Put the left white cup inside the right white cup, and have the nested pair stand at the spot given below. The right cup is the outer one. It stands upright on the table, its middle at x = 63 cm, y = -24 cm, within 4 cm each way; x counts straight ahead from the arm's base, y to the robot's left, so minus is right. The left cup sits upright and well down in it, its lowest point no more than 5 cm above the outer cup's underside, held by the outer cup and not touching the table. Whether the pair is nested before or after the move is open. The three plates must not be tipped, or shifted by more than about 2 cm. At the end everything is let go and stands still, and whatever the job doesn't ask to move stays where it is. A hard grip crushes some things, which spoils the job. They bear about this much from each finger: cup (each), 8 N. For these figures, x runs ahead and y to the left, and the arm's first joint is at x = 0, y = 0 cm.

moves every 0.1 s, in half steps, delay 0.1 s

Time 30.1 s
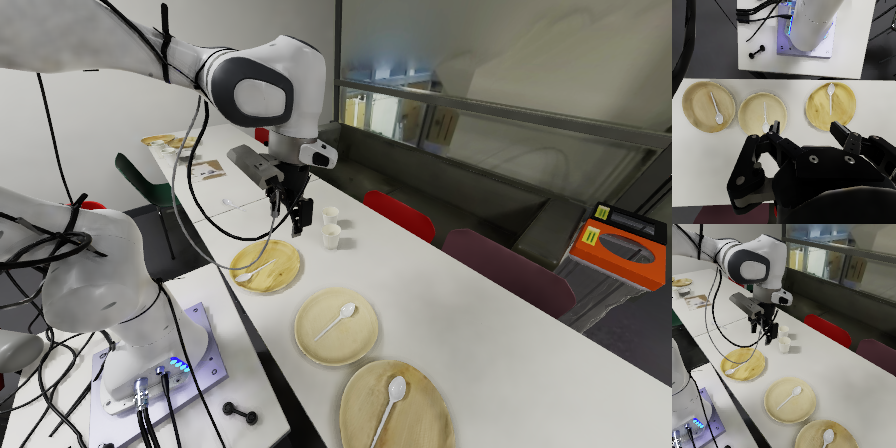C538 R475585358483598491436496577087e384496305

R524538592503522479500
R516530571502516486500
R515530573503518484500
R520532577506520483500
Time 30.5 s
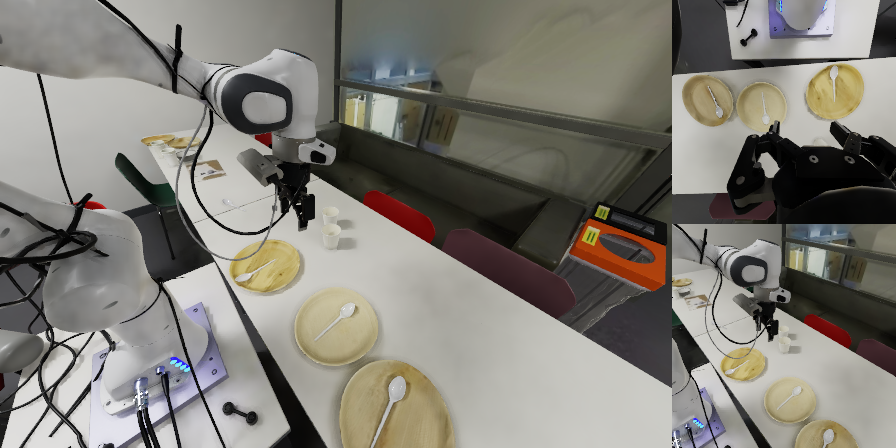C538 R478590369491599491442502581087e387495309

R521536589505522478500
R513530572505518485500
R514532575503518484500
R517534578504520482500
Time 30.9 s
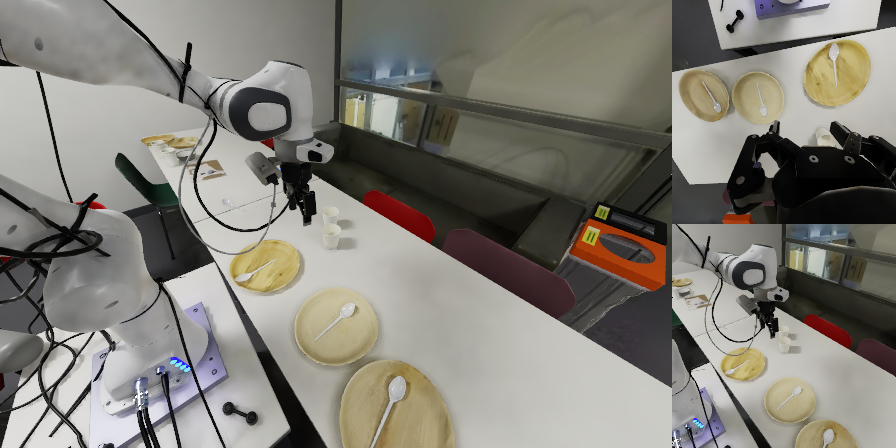C538 R481595379500600493449506586087e390494313

R522538587504522477500
R518532567501518483500
R520534566500518480500
R527534572501520478500
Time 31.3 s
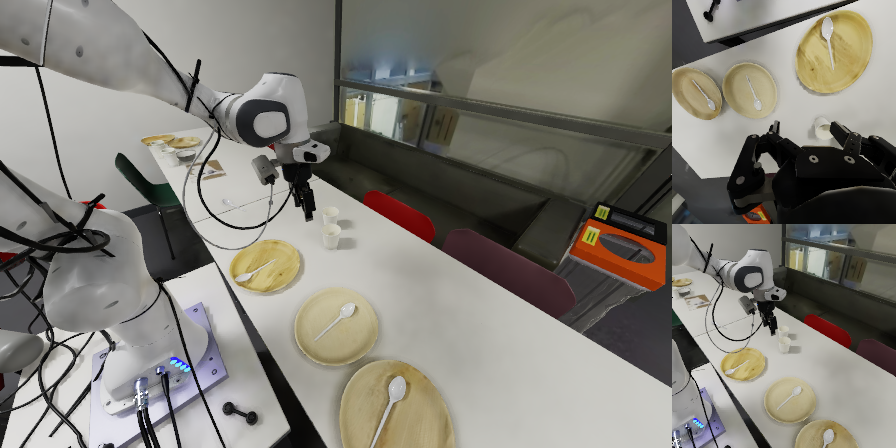C538 R482600390508599494458509590087e394493318

R531536582501522474500
R527528565500518480500
R528530568500518480500
R533530572502520477500
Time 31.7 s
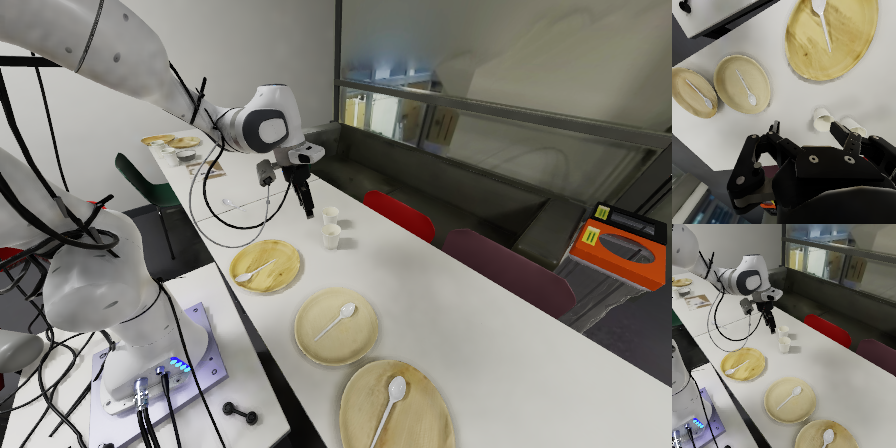C538 R484605400518598493467513594087e399492324

R537534583502524472500
R533542592502526472500
R530546597503526473500
R531546596504526476500
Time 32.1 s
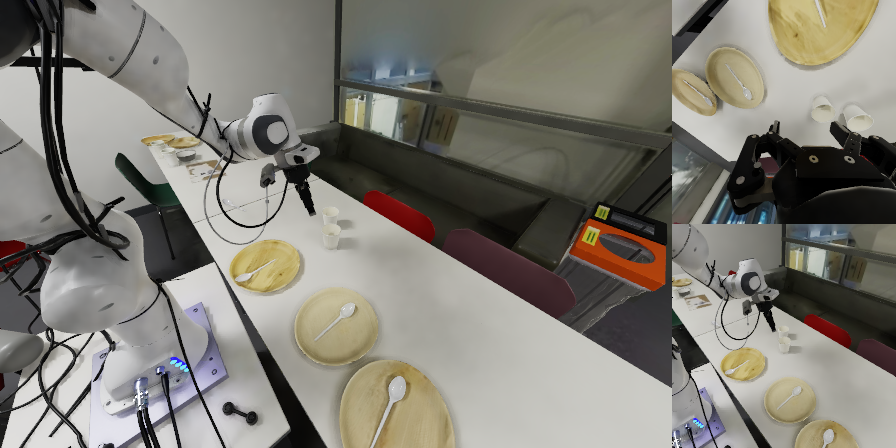C538 R486610410531595490479517596087e405493331

R532546598505526474500
R532546598505526474500
R529544590503526475500
R526546589501528474500
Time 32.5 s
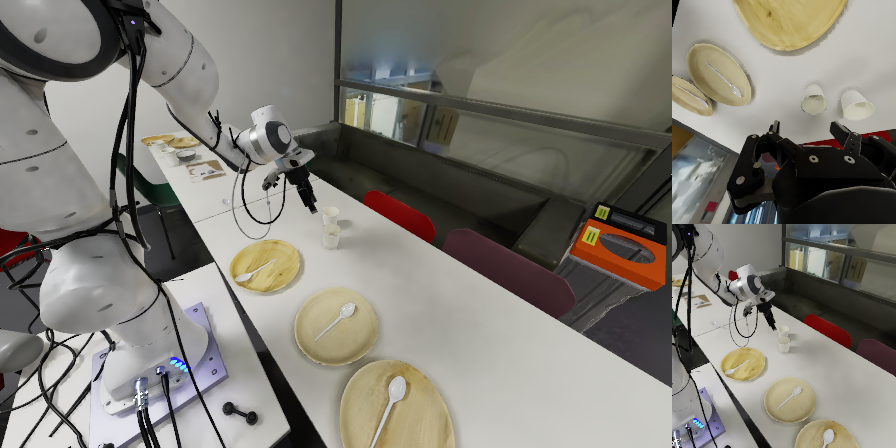C538 R489616423542590488493516598087e416495341

R522546591500530471500
R518540585502526472500
R515542588500528471500
R517544589501530470500
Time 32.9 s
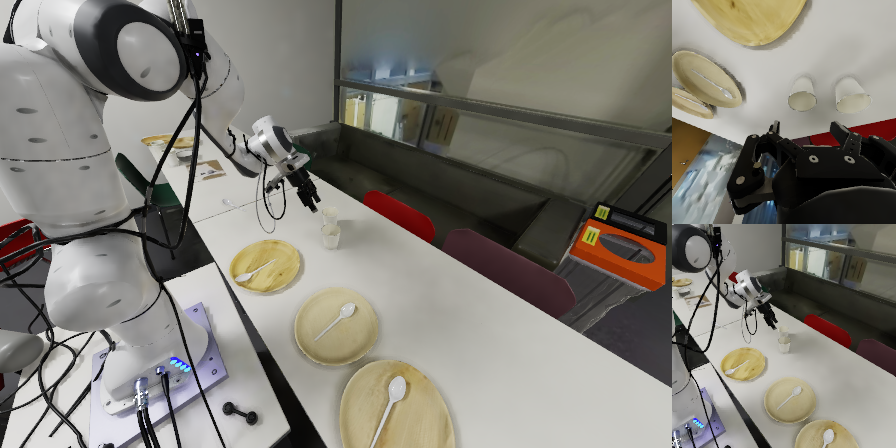C538 R490623434551584483507515599087e426501351

R518538576500526471500
R518544581501528470500
R517546583500530465500
R519538570501526470500
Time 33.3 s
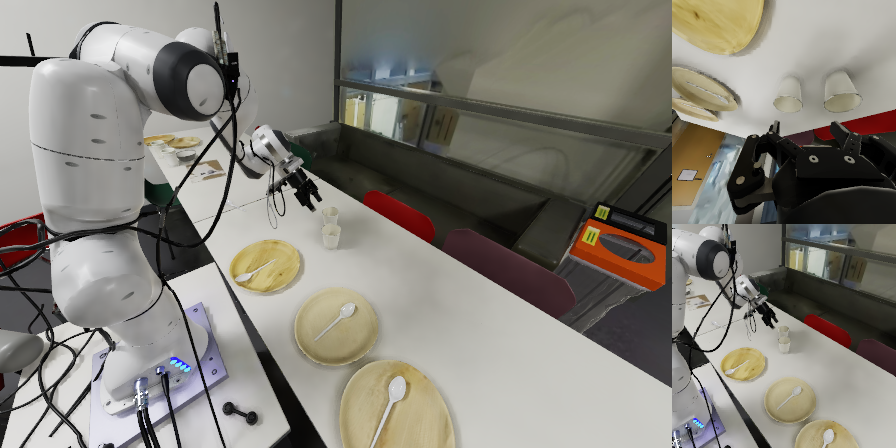C538 R490629444560577477522512597087e432510363

R513540572501526470500
R513538568500526471500
R513532563500524471500
R514524552499518478500
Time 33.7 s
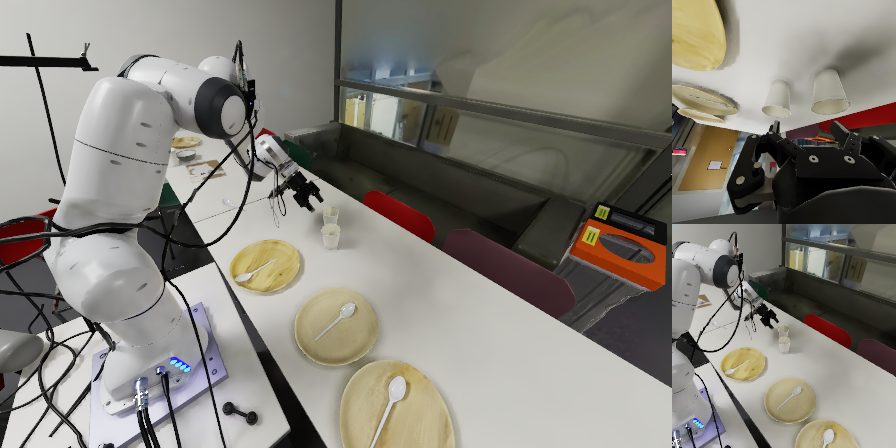C538 R490635453566569470535508593087e434520375

R512520545499516478500
R511514538500514480500
R511508534499514482500
R508506530499512484500
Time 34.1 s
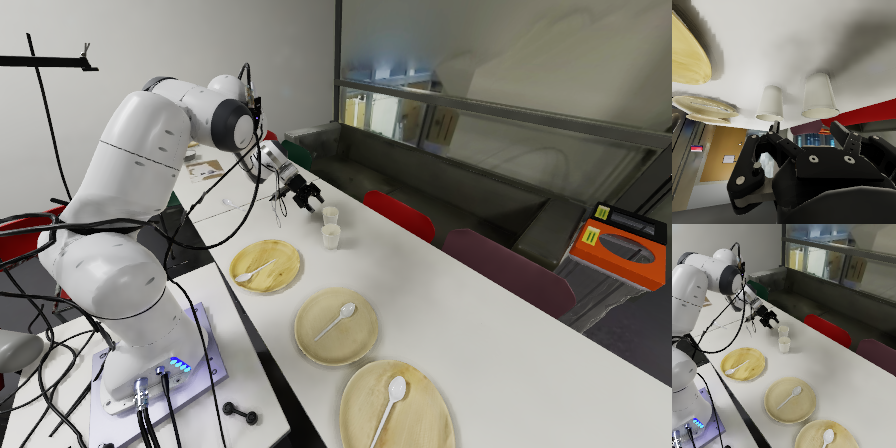C538 R490640459569564465542505591087e433530383

R507504527499510484500
R508504526499510484500
R507504523499510484500
R507504523499510484500
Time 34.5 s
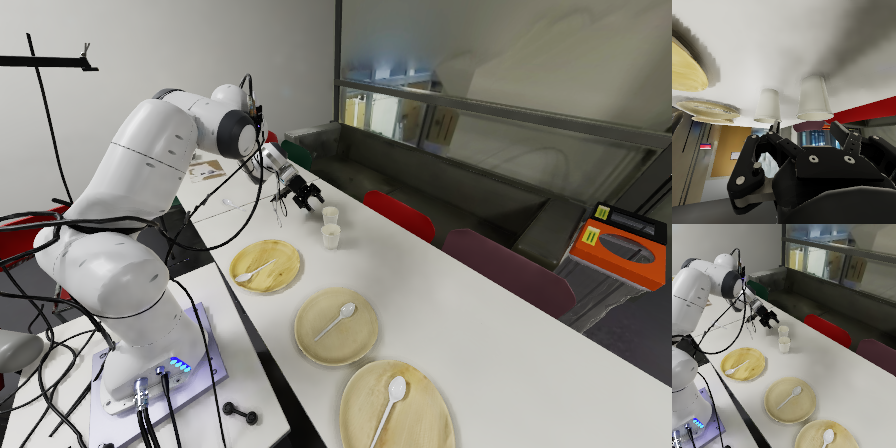C538 R490642462570560462546503589087e432535388

R507500519499508488500
R509496515500504491500
R508492510499502493500
R508488506499502493500
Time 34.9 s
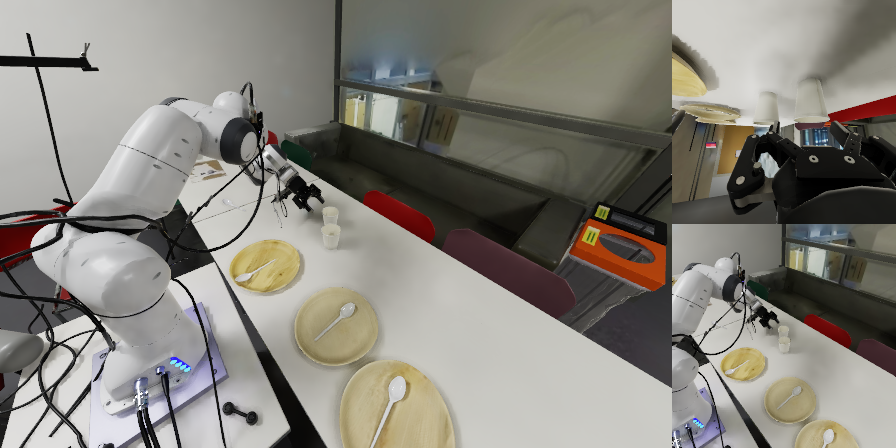C538 R490643464571558460549501587087e431539390

R509488504499502493500
R507488503499502493500
R505492504498502495500
R501496503
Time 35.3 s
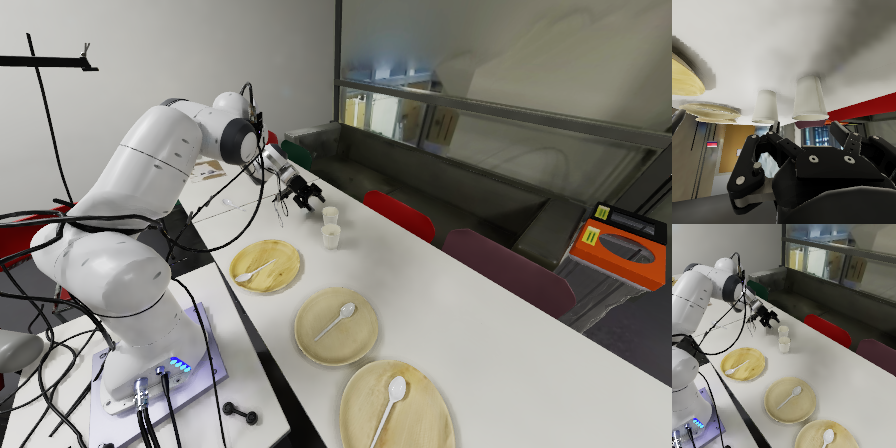C538 R491642464571557459549500587087e431540391

hold
hold
hold
hold
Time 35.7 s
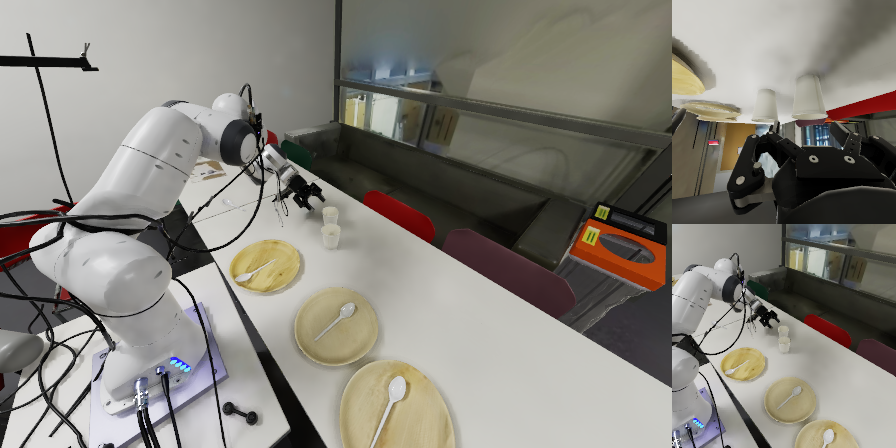C538 R491642464572556459550500587087e430541391

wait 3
R511514514
R520526529
R529554524
R528574515
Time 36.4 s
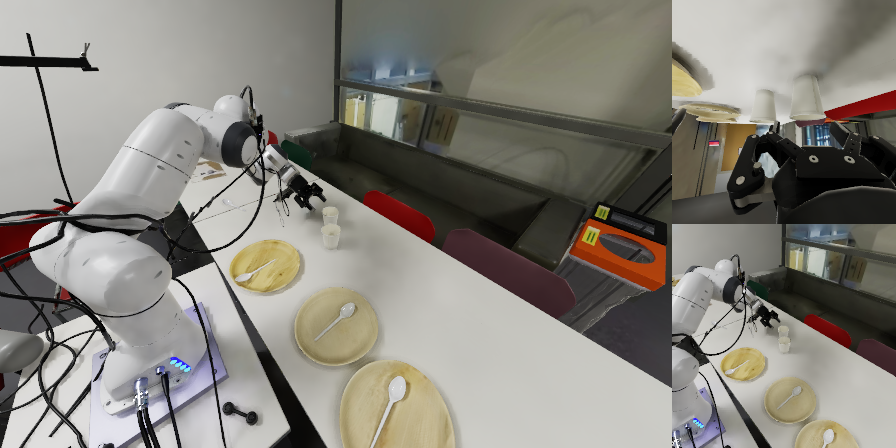C538 R492643466572556459550499586087e431543392

R523574508
R527566503
R529552504
R530540502504496502500
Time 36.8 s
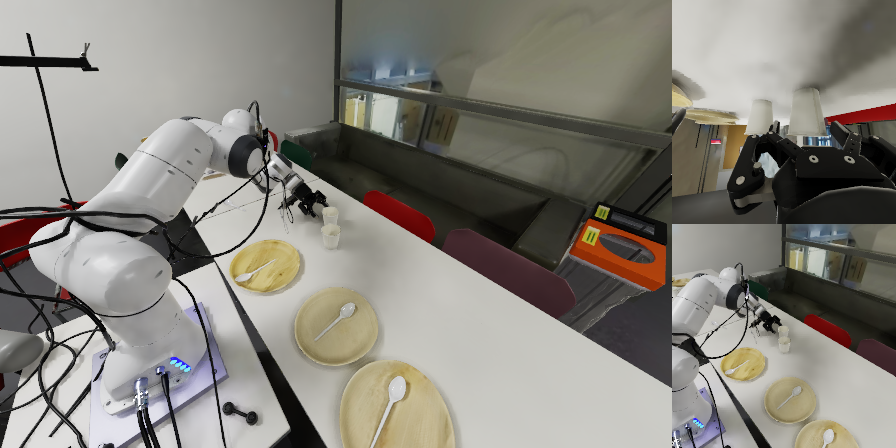C538 R496653464572554457551501586087e432550394

R527534503503496503500
R517524506505496504500
R517520506505496504500
R518518504505496504500
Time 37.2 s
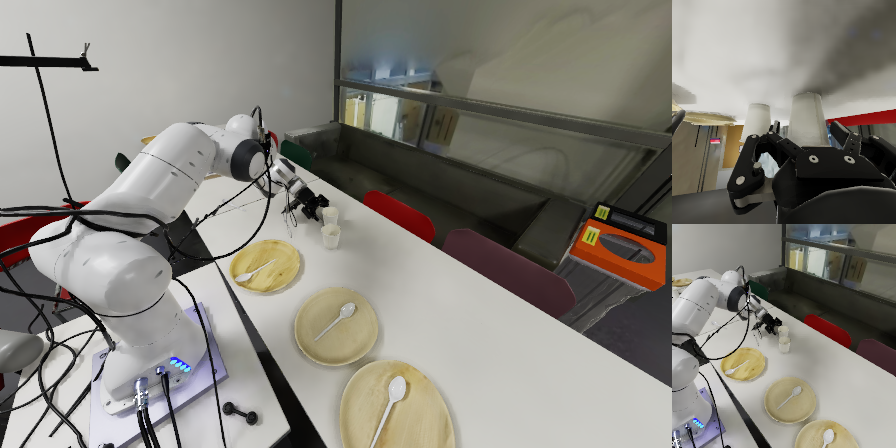C538 R499656463572554456551501586088e433553395

R519518502505496504500
R522518499505496504500
R521520497504496506500
R521520497504496506500
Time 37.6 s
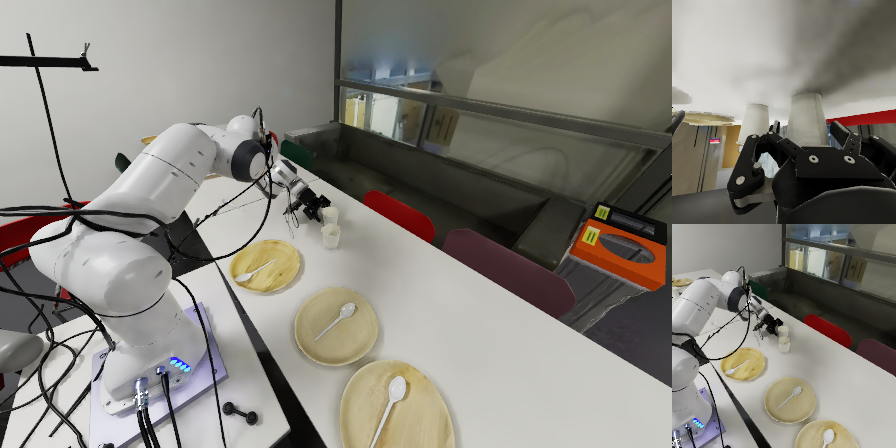C538 R501657463573553457551501586088e433553395

R513518500504496506500
R508514501504496506500
R505512504504496506500
R502512505504496506500
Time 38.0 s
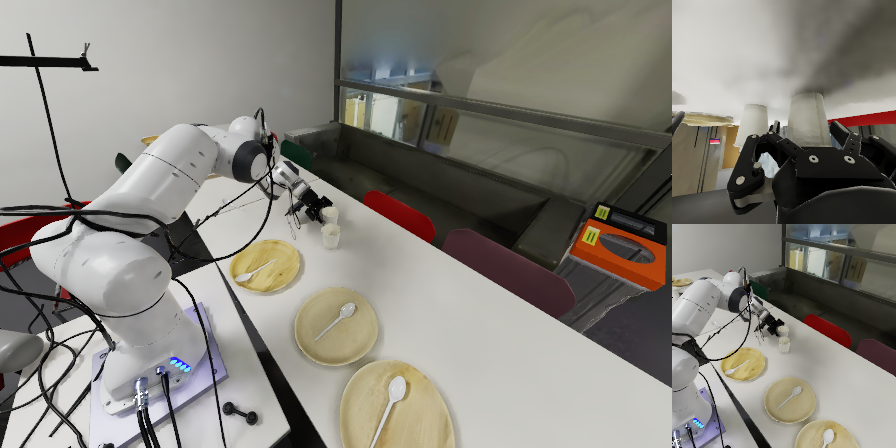C538 R503658462573553457551501586088e434554394

R503512503504496506500
R503512503504496506500
R504510502502496505500
R503506499
hold
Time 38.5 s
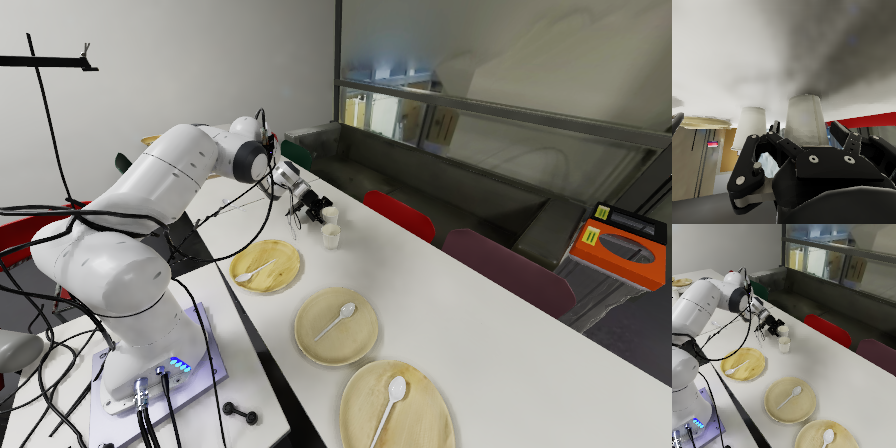C538 R503659463572555458550500587088e435554394

hold
R496496498
R496496498
R496494498
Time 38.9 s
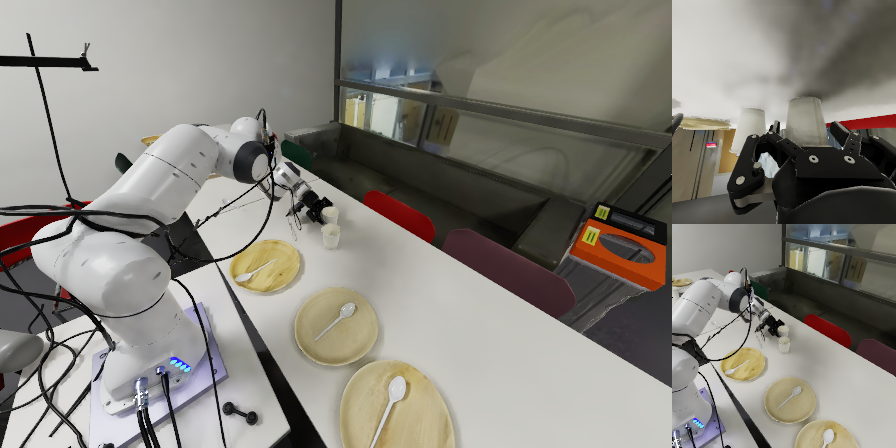C538 R504660462572556459550500587088e435554394

R498494499
R498494499
R498496499
hold
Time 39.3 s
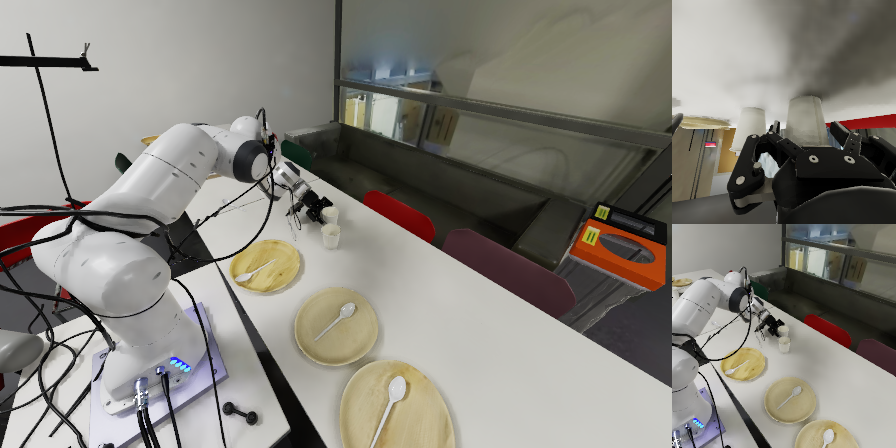C538 R503659463572556459549501587088e435553394

hold
hold
hold
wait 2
R500500500502502501482
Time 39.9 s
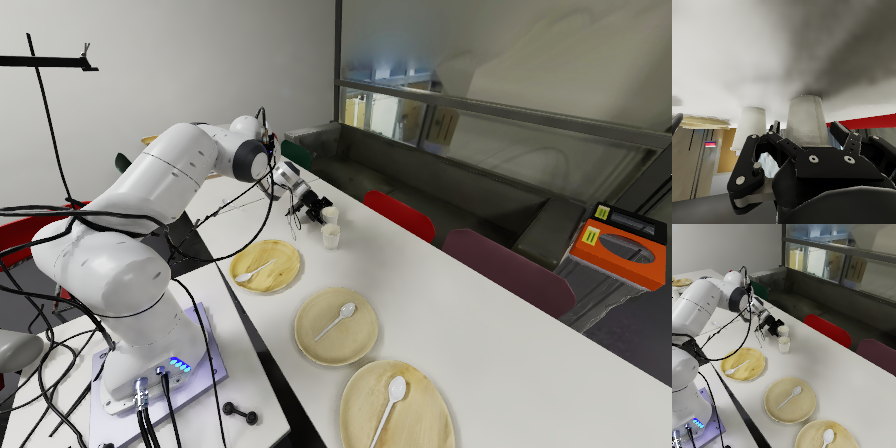C538 R503659462572556459549501587088e435553394

R500500500502502501482
R500500500502500501485
R500500500501500498495
hold
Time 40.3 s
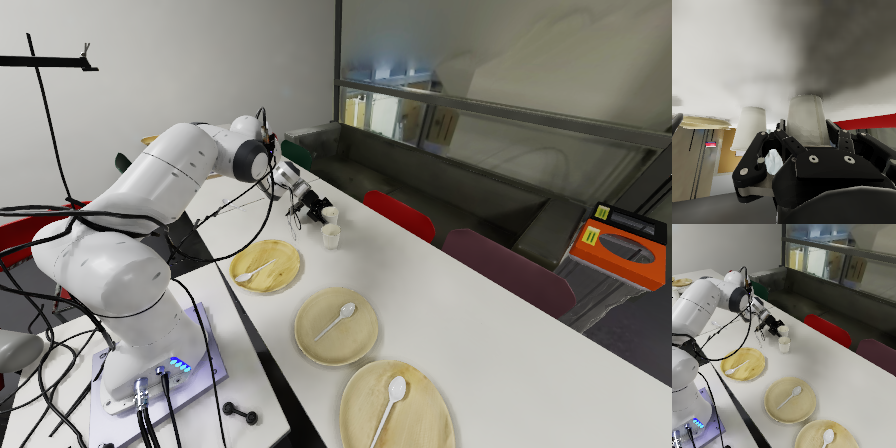C538 R503659462572556459549501587069e435553394

hold
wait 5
R502492501
R504486500
R505478498
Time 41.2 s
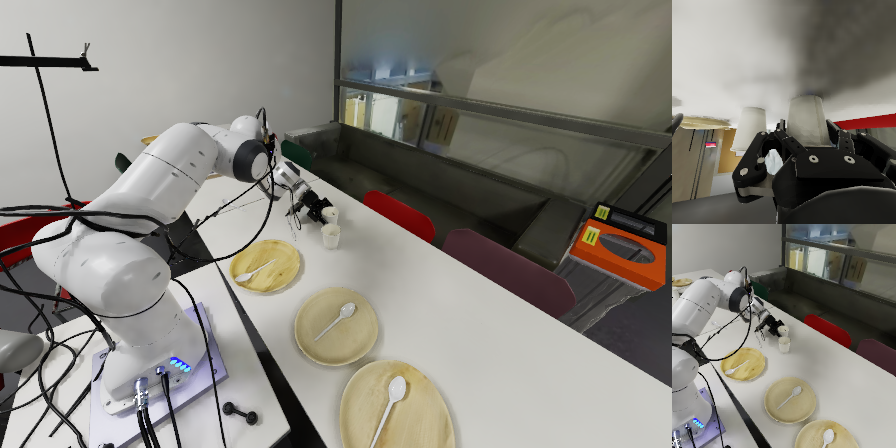C538 R503659462572556459549500587070e435552394

R506474496
R507472494
R507472494
R506468492
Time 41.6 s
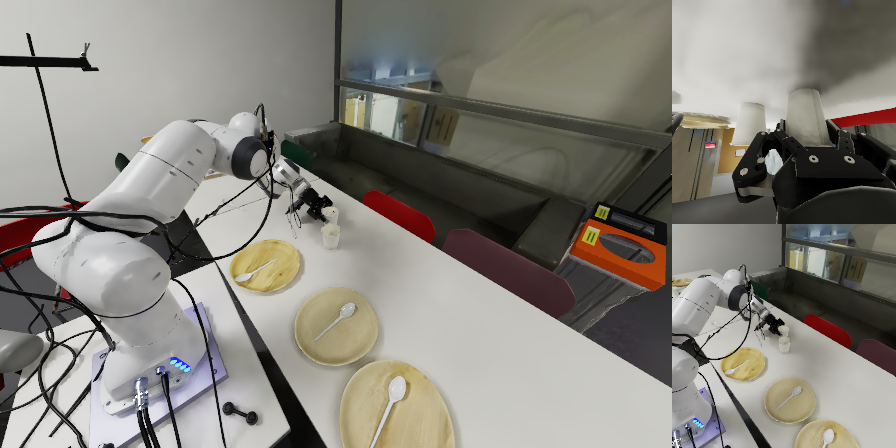C538 R504656463573556460549499587070e435550393

R506464492
R505442489
R505420489
R504406467
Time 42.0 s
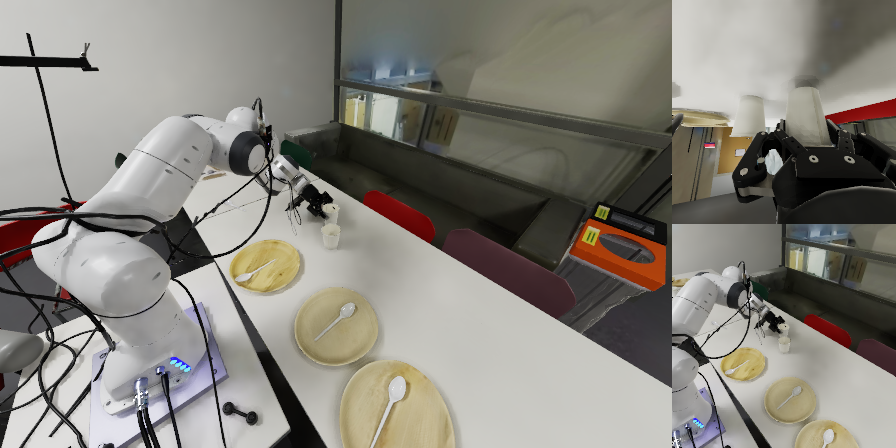C538 R504651464573556461548498587070e434546392

R503398444494502504500
R500424443493504506500
R496454450492504507500
R494482464494504508500
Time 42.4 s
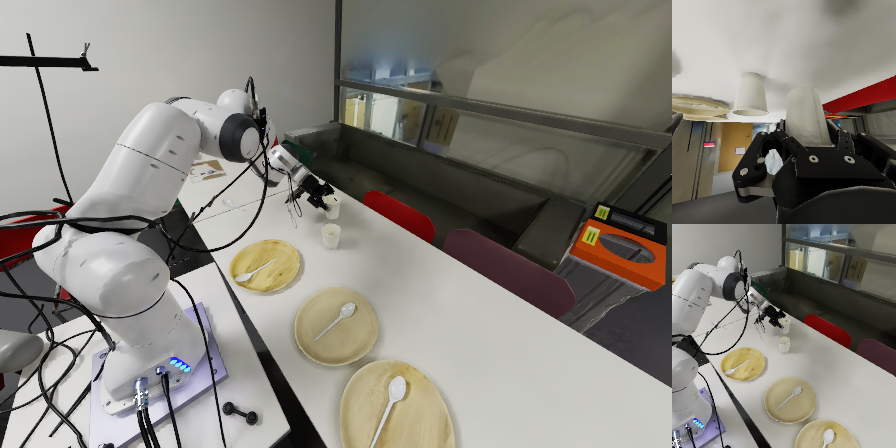C538 R506638461574555461548496588070e434537388

R491500476494502508500
R492506483494502508500
R494506489497502507500
R496502494497502507500
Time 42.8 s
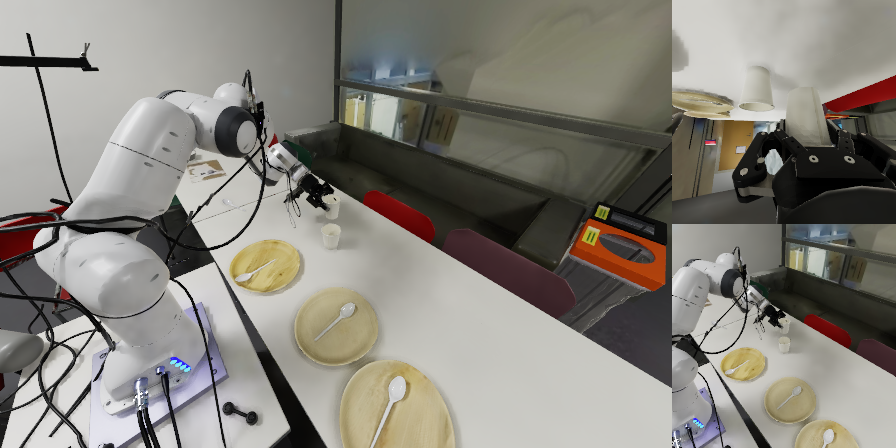C538 R505636457574555460549498587070e433534386

R499498497
R500496500
R501496503
hold
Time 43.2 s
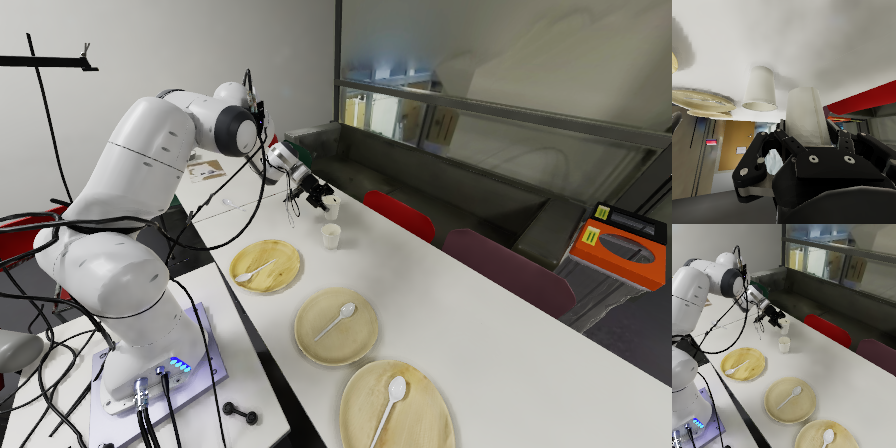C538 R505636456572556459549500587070e434533386

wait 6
R501482494
R500462485501502498500
R499444462501504498500
R497432439498508499500
